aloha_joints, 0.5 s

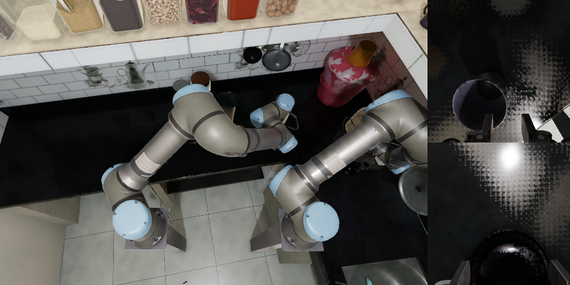R joints 32 -31 94 -135 -100 153, 368 -735 15, -32 19 -93, 50 87 1, 82. L joints 30 -37 77 -126 -85 -28, 500 -235 160, 5 7 -100, -53 -85 -8, 33. Camera -126 43 1276, 46 0 -89, 1 -100 0
[0.531, -0.648, 1.351, -2.207, -1.491, -0.487, 0.37, 0.550, -0.535, 1.633, -2.356, -1.748, 2.668, 0.93]

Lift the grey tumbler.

[0.536, -0.570, 1.340, -2.275, -1.490, -0.482, 0.37, 0.553, -0.573, 1.639, -2.324, -1.747, 2.670, 1.00]
